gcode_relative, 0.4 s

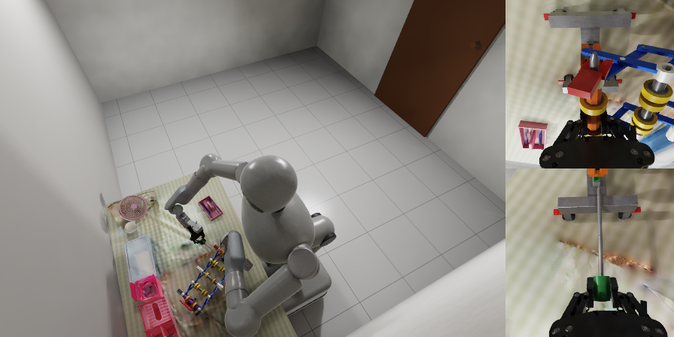R 311 -264 67, -30 61 -74, 90 44 0, 20. L 218 -81 170, 8 -19 -98, 89 46 -1, 15. Camera 327 463 1615, -26 -56 -79, -90 43 0

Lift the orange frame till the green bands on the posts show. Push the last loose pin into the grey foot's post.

T1 G91 G1 X-2.6 Y8.9 Z-3.8 A0.3 B0.1 C0.5 S0.0
T2 G91 G1 X0.0 Y0.0 Z0.0 A0.0 B0.0 C0.0 S0.0
